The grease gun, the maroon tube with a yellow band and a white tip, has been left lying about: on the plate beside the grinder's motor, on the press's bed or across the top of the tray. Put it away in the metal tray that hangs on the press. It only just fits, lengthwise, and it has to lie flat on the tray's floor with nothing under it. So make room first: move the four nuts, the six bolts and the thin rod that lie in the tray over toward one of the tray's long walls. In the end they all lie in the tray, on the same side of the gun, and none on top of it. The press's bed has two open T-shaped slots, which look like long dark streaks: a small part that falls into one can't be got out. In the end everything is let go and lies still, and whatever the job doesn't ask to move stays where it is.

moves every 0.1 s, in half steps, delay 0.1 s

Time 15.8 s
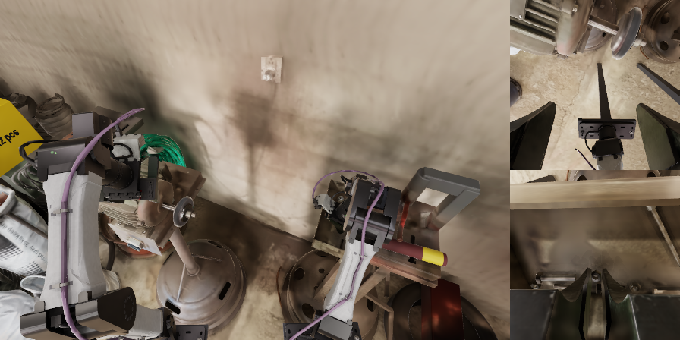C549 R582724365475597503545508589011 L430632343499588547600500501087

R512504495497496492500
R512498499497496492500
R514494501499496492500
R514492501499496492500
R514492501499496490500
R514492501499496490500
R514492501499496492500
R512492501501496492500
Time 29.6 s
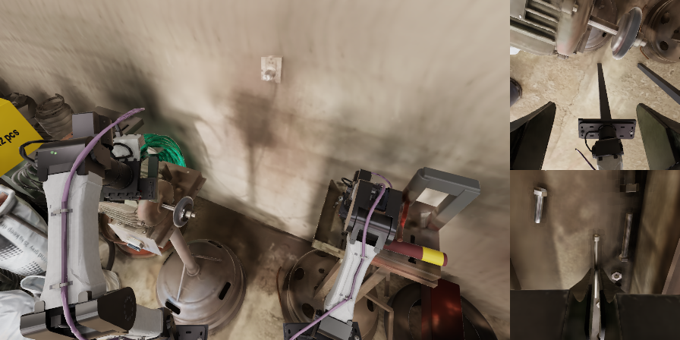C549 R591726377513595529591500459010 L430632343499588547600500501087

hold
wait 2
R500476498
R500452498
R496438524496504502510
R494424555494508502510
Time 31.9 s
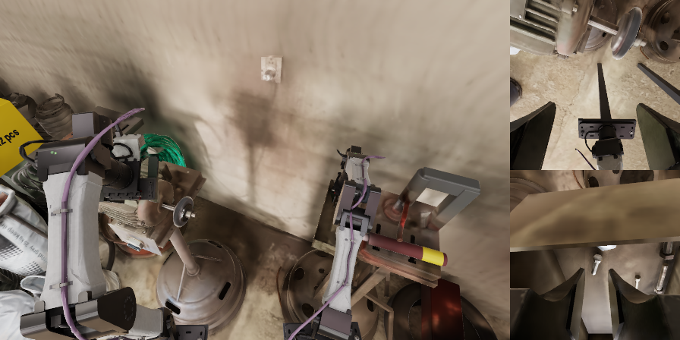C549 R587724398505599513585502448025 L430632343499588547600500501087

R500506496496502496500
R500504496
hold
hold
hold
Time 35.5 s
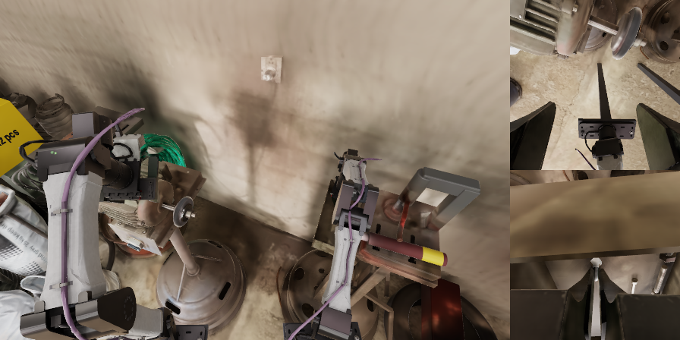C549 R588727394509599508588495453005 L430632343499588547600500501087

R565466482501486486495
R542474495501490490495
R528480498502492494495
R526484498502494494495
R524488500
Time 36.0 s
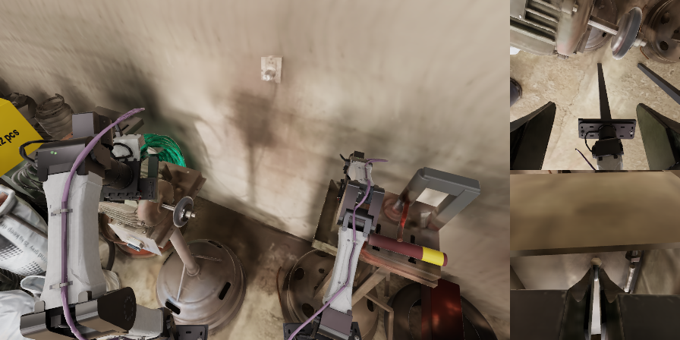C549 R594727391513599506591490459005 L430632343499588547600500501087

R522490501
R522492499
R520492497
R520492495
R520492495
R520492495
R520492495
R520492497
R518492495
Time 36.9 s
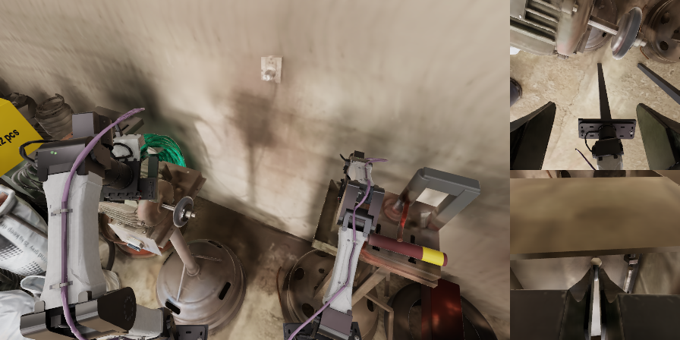C549 R595727391514599507591490460005 L430632343499588547600500501087

R518492495
R516492495
R514492495
R514492495500502500514
R514492495500502500511
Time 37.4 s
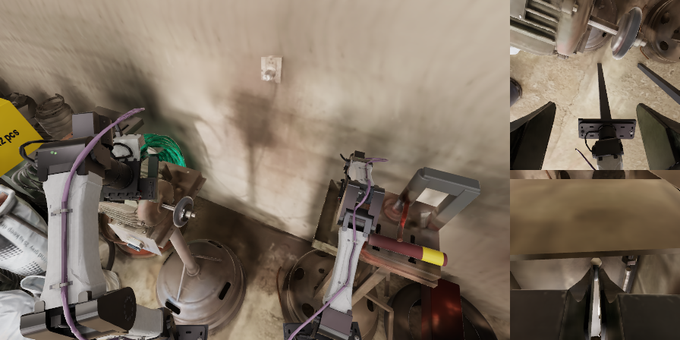C549 R595727391514599507591489461006 L430632343499588547600500501087

R514492495500502500509
R504494500
R504494500
R504494500
R504474502
R504454502
R493448509506478498526
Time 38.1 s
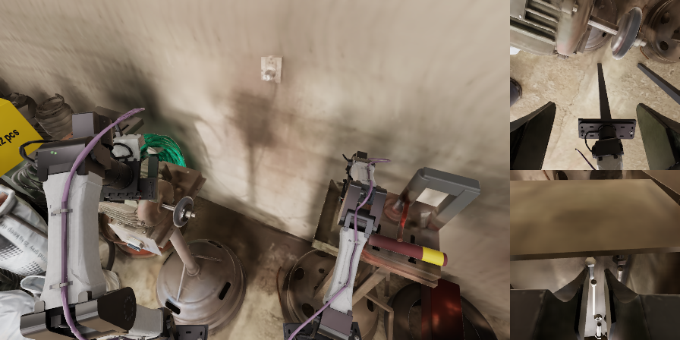C549 R598726391515599507591489459016 L430632343499588547600500501087

R477450512508456495526
R463448518514424493516
R468444530521400489500
R467440552529378488500
R468440568535364488500
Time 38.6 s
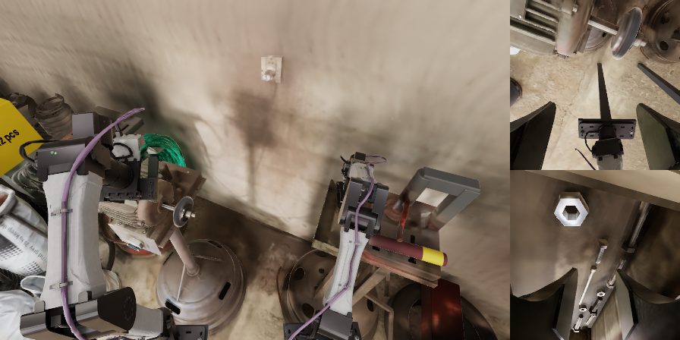C549 R595724387512599511599489491041 L430632343499588547600500501087

R467444582537356488500
R461448585535350490500
R461454585532356492500
R463456581528364494500
R467460570524386496500
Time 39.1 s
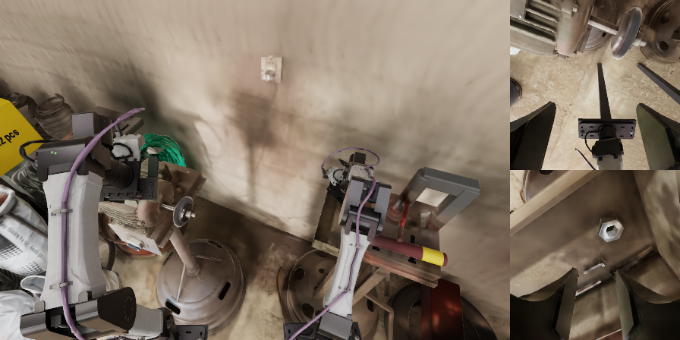C549 R594721395500596528575482564041 L430632343499588547600500501087

R472462564520404499500
R469486540512436501500
R469516514502460506500
R468538496495478510500
R470542494493486511500
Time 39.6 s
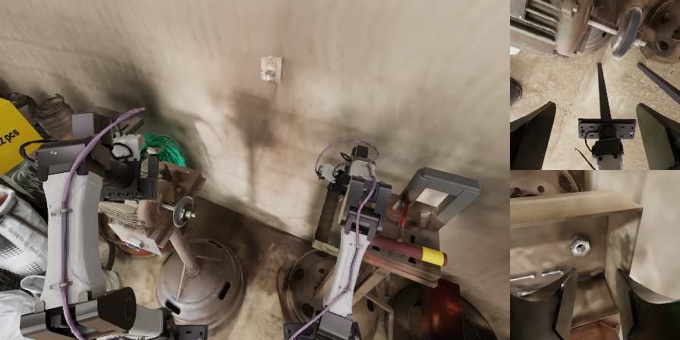C549 R594716405491593536539470587041 L430632343499588547600500501087

R472536496495490512500
R474526500497492510500
R474514502499494510500
R476508504499496510500
R476506504501496510500
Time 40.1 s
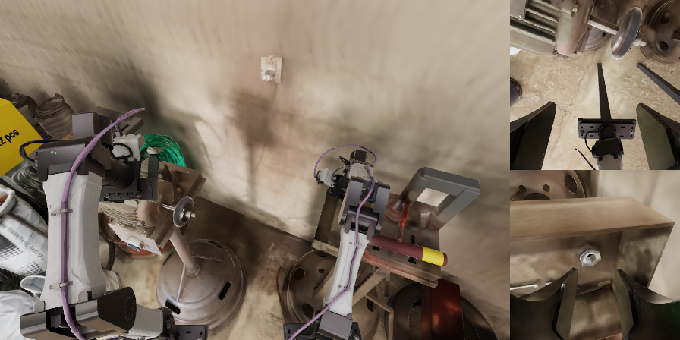C549 R593721404490594533536473589041 L430632343499588547600500501087

R476506504501496510500
R474506504501496510500
R474506504501496510500
R478506503499496508500
R482506501498496506500
R486504501
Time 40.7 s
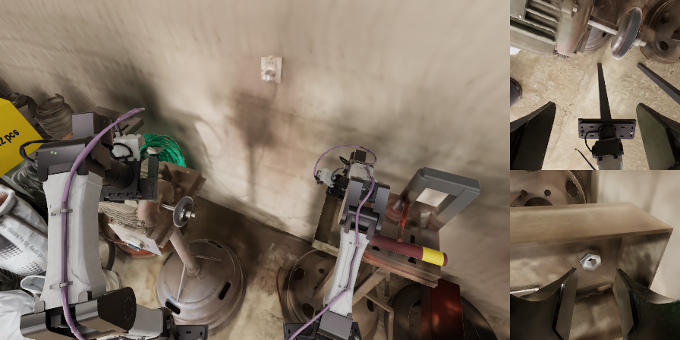C549 R592721404487593533536473589041 L430632343499588547600500501087

R492498501
R496496502
R498496502
R498496502
hold
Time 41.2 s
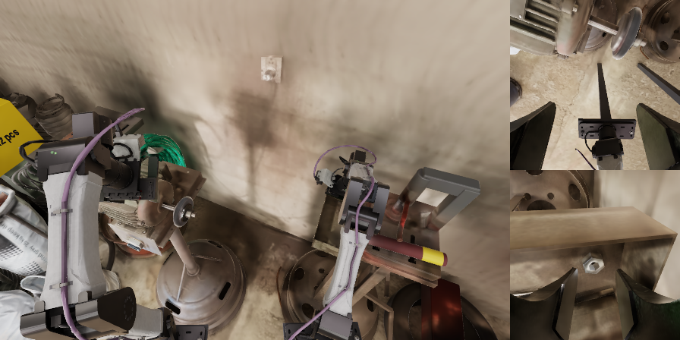C549 R591722404485593533536474590041 L430632343499588547600500501087

hold
R498508500
R498516500498500500500
R498522500
R498526502
R498522502498500500500
R500516506
R501508508
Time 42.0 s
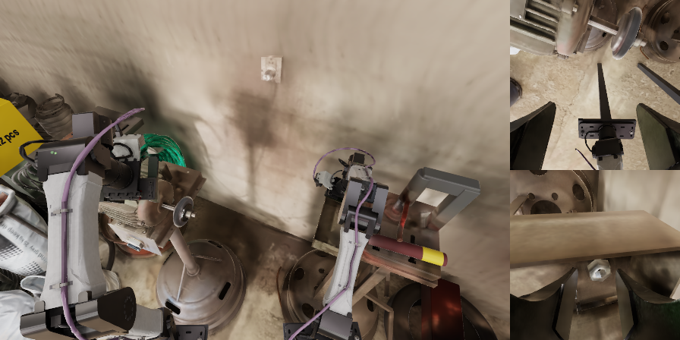C549 R591725403484594531536477590041 L430632343499588547600500501087

R500506506
R498506504
R498506504
R498506504500500500474
R500506504500500500474
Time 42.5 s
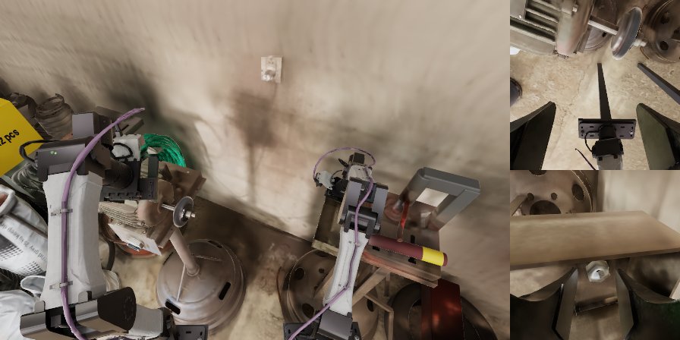C549 R591725404484594531536477590037 L430632343499588547600500501087

R500506504500500500484
R498504500500500500491
R498504500500500500491
R498504500500500500491
R498504498
R498504496
R498474496502500500490
R498442496506500498490
R516408493506500498490
R533372490508500497490
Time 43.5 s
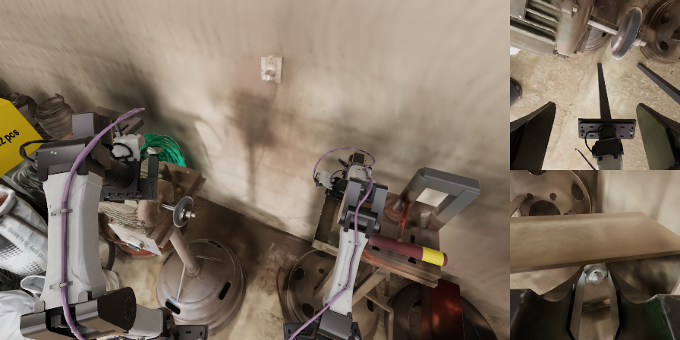C549 R591726404484594531536477590025 L430632343499588547600500501087

R551374491508500497490
R566382496512502495490
R560406494512502495490
R541428489508502497490
R522434495508500497490
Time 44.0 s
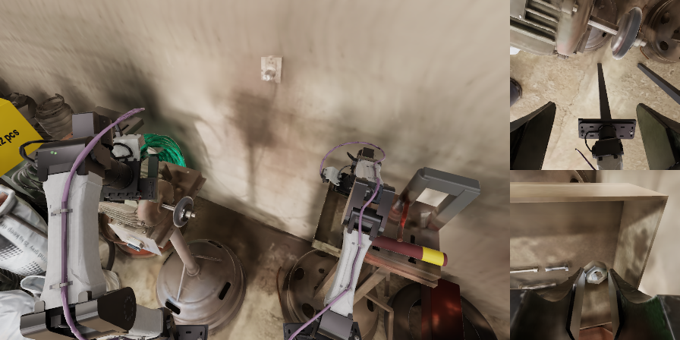C549 R597718402484594530536477590025 L430632343499588547600500501087

R516434503510500497490
R514432505510500497490
R514432505510502497490
R516444507510502497490
R517462509510502495490
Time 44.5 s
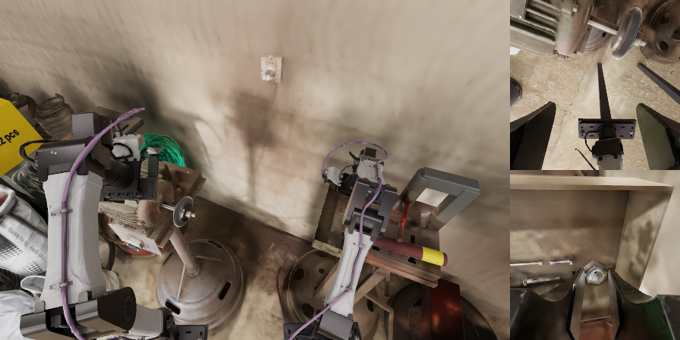C549 R597715401484594530535477591025 L430632343499588547600500501087

R514498507508502497490
R510528501
R506556500500502500490
R508576497
R508574499498502500490
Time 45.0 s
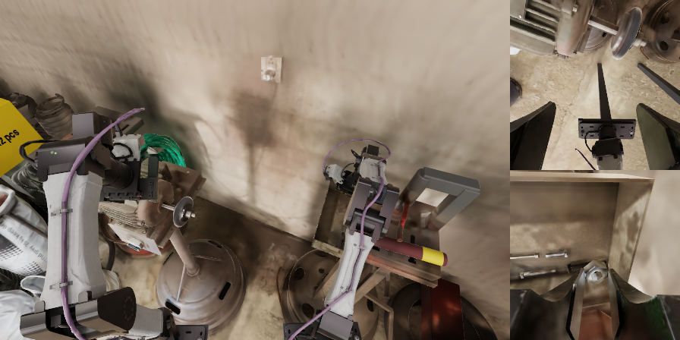C549 R598713402485593533535474590025 L430632343499588547600500501087

R506576498
R506578494492502503490
R503578492492502503490
R503574492492502503490
R506566496494502502490
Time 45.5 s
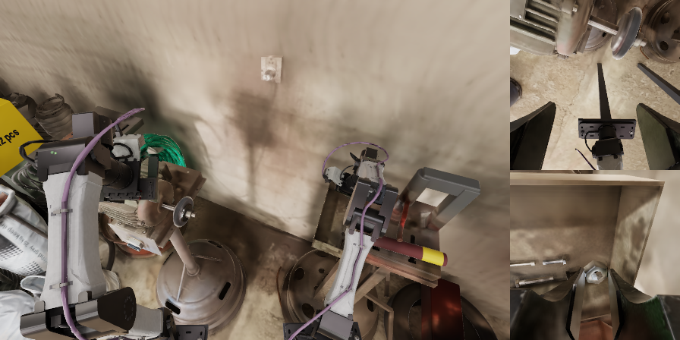C549 R598717402485593533535474590025 L430632343499588547600500501087

R506562496
R508560497
R508554499
R508552499
R508550499
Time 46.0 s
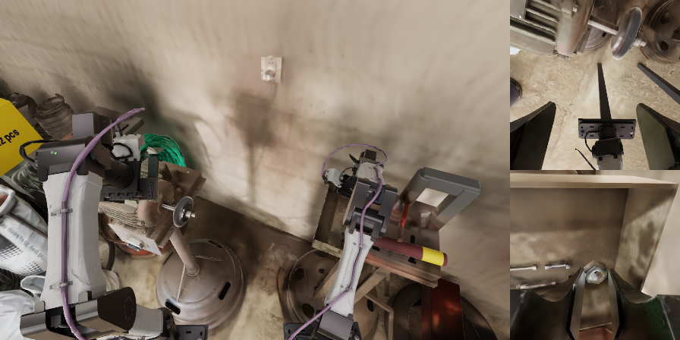C549 R598719402484594531535476590025 L430632343499588547600500501087

R508550499
R508550499
R506542498
R504524498
R502504502
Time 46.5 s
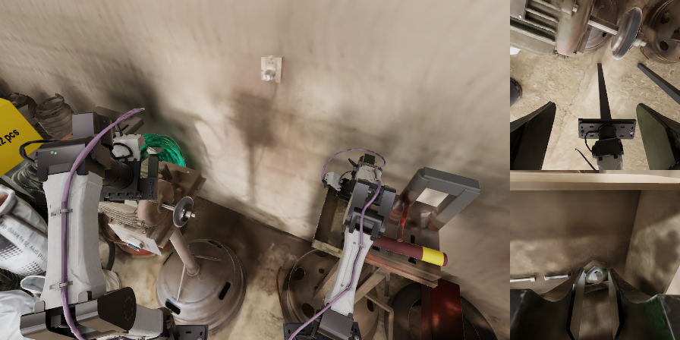C549 R598725401483594530536478590025 L430632343499588547600500501087

R502496504
hold
hold
hold
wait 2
R498498498498500500514
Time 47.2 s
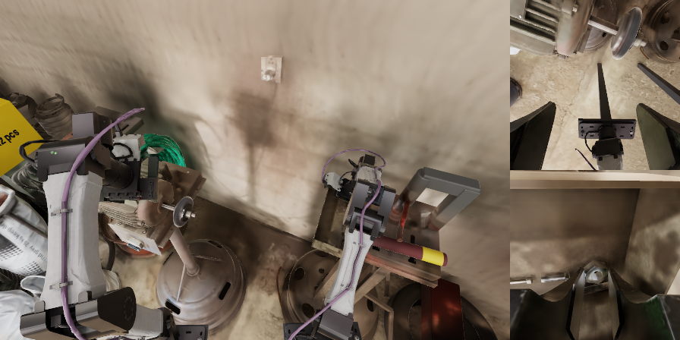C549 R599725402484594531536477590025 L430632343499588547600500501087

R498498498498500500510
R500498498498500500507
hold
hold
R498502496
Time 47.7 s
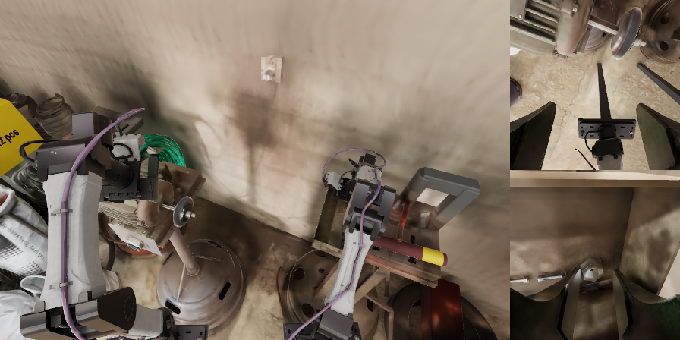C549 R599725402484594532536475590035 L430632343499588547600500501087

R498484496500500500500
R498464496504500498500
R493436484502504500500
R486412473502508500500
R485370449502528504500
R485344431502548506500
R492340412501572512527
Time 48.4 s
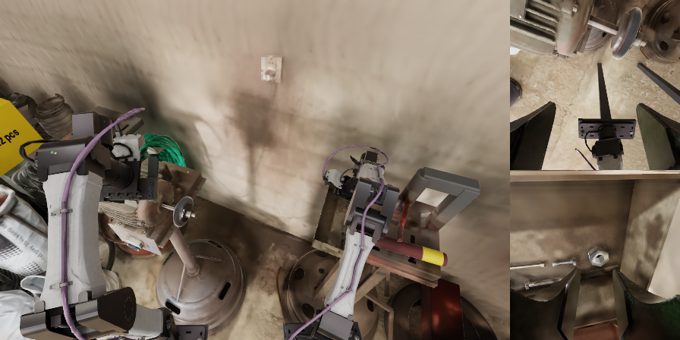C549 R597715398485593533541476588035 L430632343499588547600500501087

R501352400501590514527
R511374387499602518516
R512390383499610520500
R515400387501612520500
R515404391503614518500
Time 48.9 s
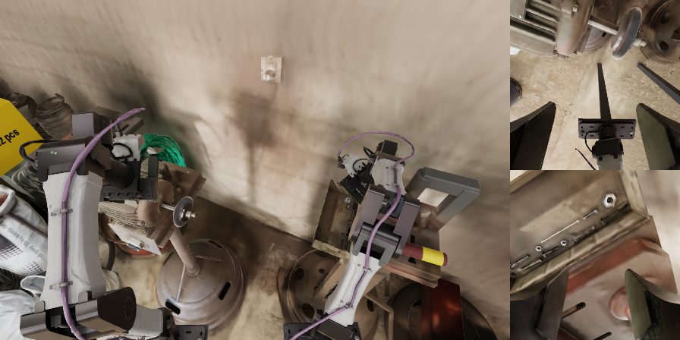C549 R598688381495591541581480555061 L430632343499588547600500501087

R519412395505614516500
R521418396505614516500
R528430400505616516500
R532440400503616516500
R536454401501616516500
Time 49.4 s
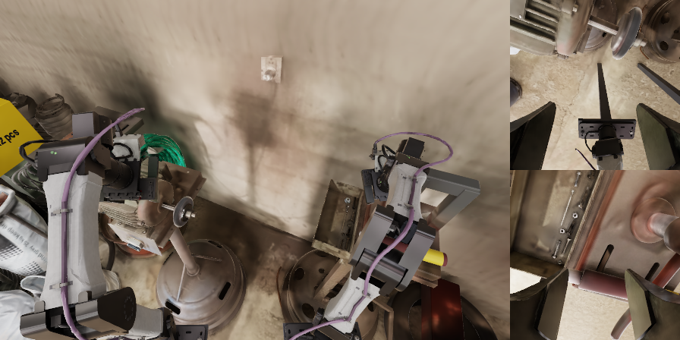C549 R602672364513590543599489492061 L430632343499588547600500501087

R538460403501614516500
R544466409501614516500
R551462415501614514500
R557464422503614514500
R559476426503612516500
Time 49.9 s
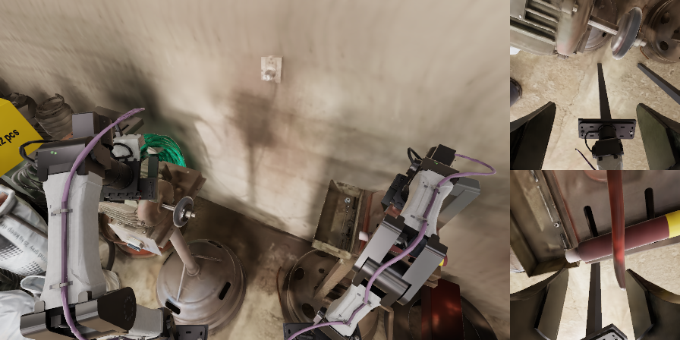C549 R611667349525593528573501431061 L430632343499588547600500501087

R560506432500610524500
R558530436498608530500
R547552449498606534500
R537562457500604536500
R518574475502592534500
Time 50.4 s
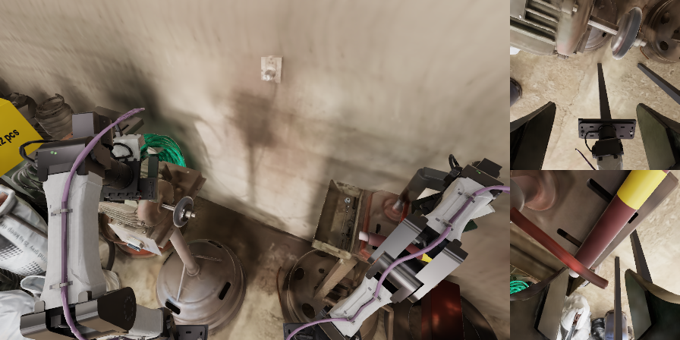C549 R624669338523596514514510402061 L430632343499588547600500501087

R507584489506582532500
R494584500506560526500
R486586505505544520500
R493572511505528512500
R499560510504518504500
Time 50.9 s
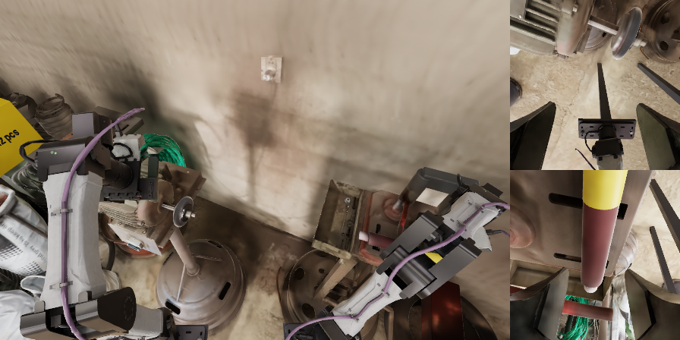C549 R624684335509599507473509404061 L430632343499588547600500501087

R505538508504512500500
R502526504502508500500
R502518502502506500500
R500518500
R498518498
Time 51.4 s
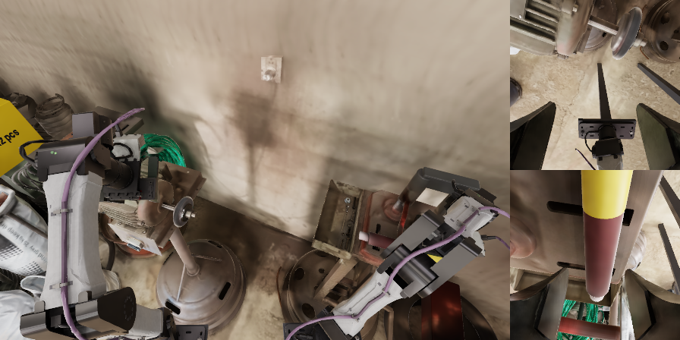C549 R625688337509599509469511406061 L430632343499588547600500501087

R496518496498506502500
R496514496
R498508496
R500504498
hold
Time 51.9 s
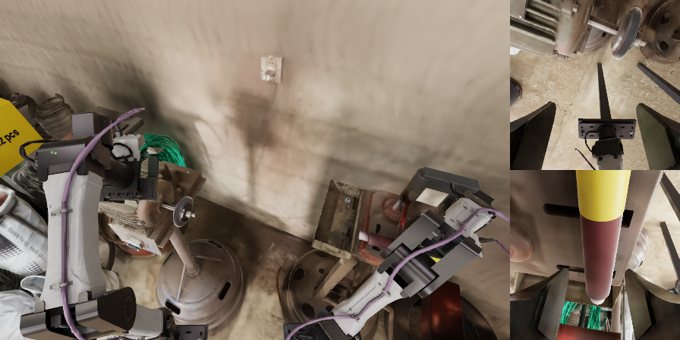C549 R624690336509599508466511406061 L430632343499588547600500501087

hold
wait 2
R500514500
R500530502
R500544504
R502550504
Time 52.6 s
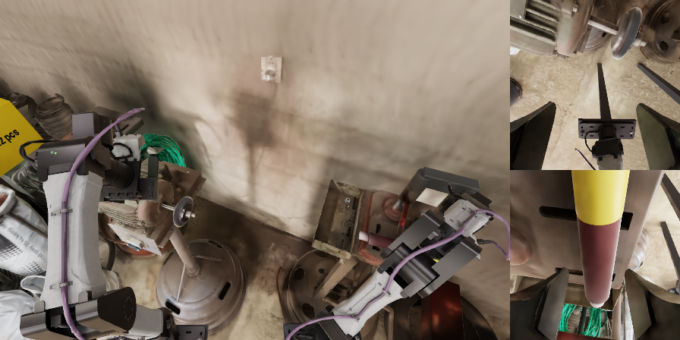C549 R624693336508599508466510407061 L430632343499588547600500501087

R504544506
R507534508
R509522507
R509514507
R504508506
